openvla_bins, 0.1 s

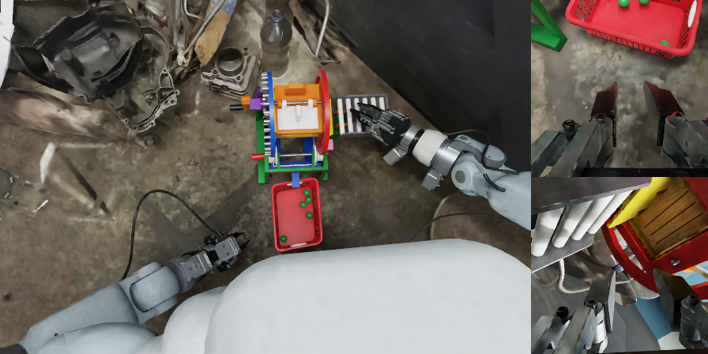R 215 -159 994, -77 -52 37, -62 50 -61, 34. L -54 155 1080, 57 -23 79, 47 88 -8, 22. Camera 1194, 0 -22 -98

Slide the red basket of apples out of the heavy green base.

128 128 128 128 128 128 88 126 127 127 127 128 126 54
